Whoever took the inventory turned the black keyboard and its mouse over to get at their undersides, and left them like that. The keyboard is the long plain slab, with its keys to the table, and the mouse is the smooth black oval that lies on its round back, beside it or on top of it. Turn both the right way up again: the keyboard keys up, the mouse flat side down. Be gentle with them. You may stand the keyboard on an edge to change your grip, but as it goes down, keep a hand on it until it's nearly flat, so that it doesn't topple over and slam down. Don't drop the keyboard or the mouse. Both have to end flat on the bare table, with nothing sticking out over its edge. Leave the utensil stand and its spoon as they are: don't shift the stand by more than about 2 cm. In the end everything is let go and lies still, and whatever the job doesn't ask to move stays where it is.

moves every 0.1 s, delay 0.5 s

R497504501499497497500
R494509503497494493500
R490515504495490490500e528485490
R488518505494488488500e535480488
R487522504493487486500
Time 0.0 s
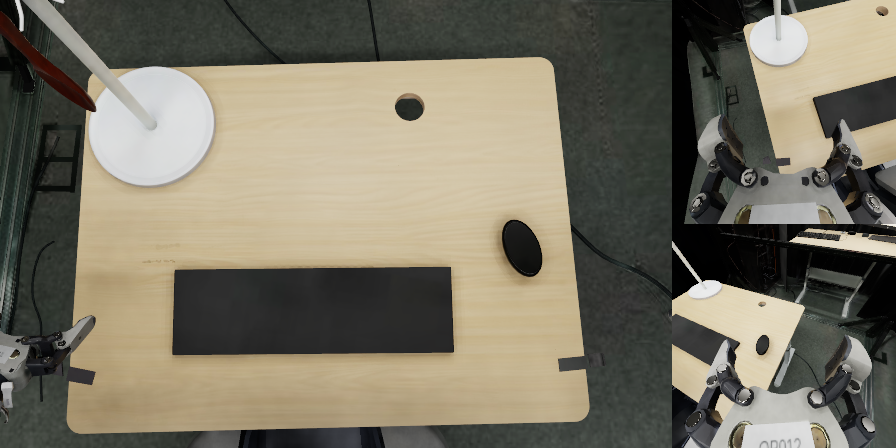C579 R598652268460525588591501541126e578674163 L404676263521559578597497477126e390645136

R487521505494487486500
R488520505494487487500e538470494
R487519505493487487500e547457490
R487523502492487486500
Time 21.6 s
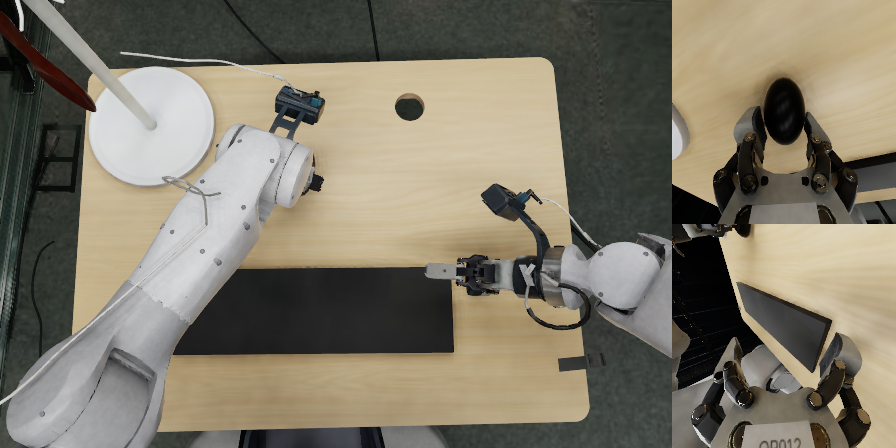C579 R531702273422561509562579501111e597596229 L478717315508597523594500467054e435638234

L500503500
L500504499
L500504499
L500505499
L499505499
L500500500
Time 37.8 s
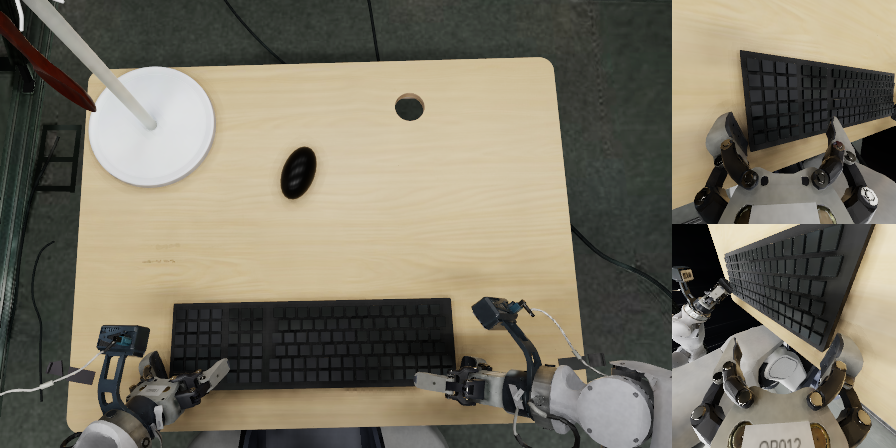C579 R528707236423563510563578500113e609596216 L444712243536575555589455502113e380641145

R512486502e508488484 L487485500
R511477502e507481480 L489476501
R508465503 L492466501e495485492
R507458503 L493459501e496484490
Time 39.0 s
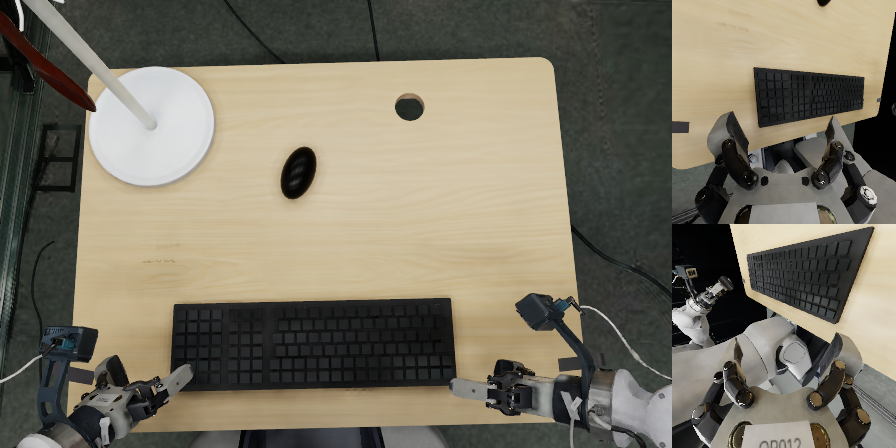C579 R536685236422561509562579501111e609577204 L436690243538574555589454501111e375629140

hold
hold
hold
hold
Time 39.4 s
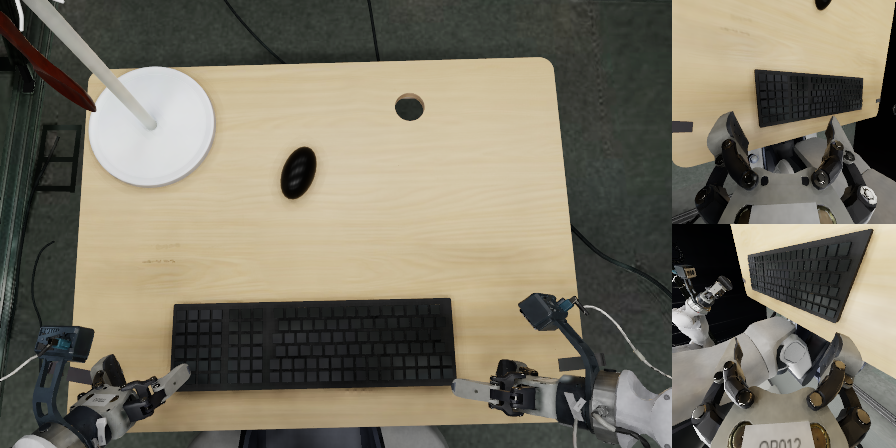C579 R536685236422561510562579501111e609576203 L436690242538575555589454501111e374629140

hold
hold
hold
hold
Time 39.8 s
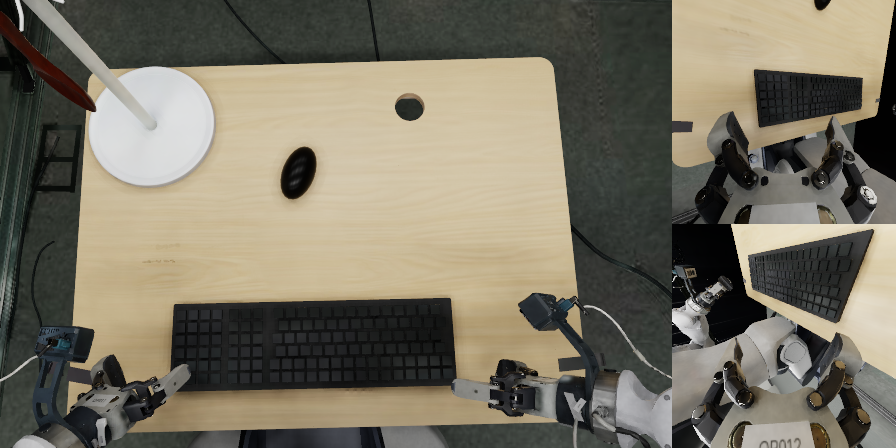C579 R536685236422561510562579501111e609576203 L436690242538574555589454501111e374629140

hold
hold
hold
hold
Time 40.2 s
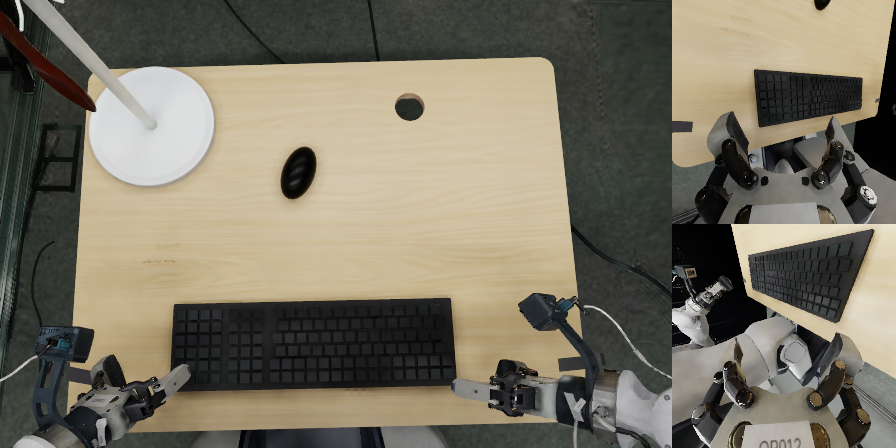C579 R536685236422561510562579501111e609576203 L436690242538574555589454501111e374629140

hold
hold
hold
hold
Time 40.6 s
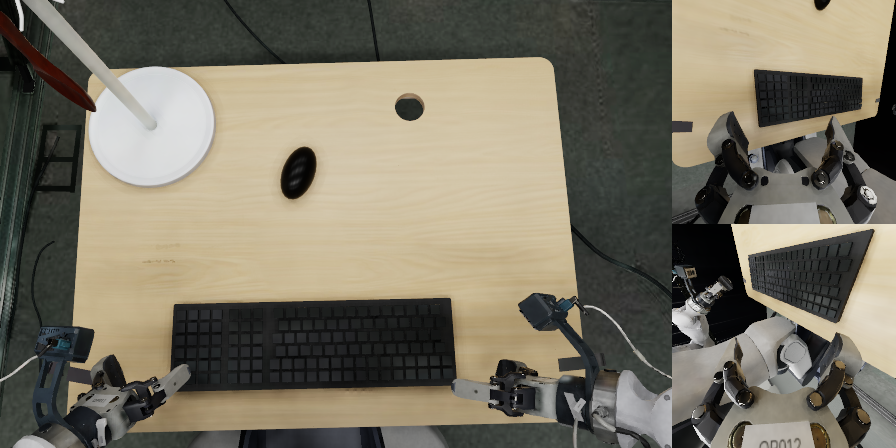C579 R536685236421561510562579501111e609576203 L436690242538574555589454501111e374629140

done
